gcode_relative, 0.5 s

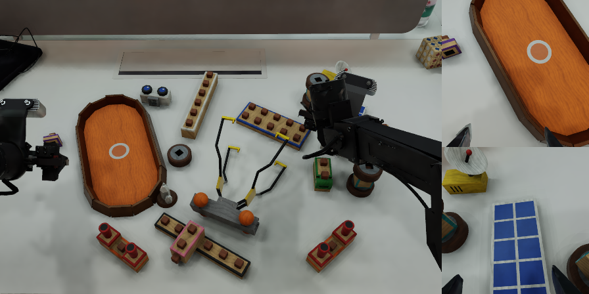R 562 -249 59, 71 -36 -60, -46 -89 0, 68. L 417 319 123, 60 -21 -77, -17 -98 13, 55. Camera -1 3 698, 61 1 -79, 0 -100 -2

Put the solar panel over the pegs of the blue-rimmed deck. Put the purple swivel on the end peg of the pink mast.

T1 G91 G1 X-0.2 Y-0.7 Z0.3 A-0.3 B0.3 C0.0 S67.8
T2 G91 G1 X82.0 Y43.9 Z-37.5 A6.8 B10.8 C15.2 S55.3
